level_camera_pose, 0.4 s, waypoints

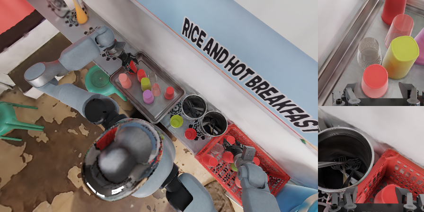R 401 945 18, 13 85 51, 98 -3 -18, 61. L -156 982 477, 44 89 -14, -31 0 -95, 67. Camera 1142, -1 98 22, 100 1 0
R600736254513585551598497482061 L461745369544589486469500405067

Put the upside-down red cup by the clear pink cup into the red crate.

R573736282492586550598497521062 L459746371544589486470500405068
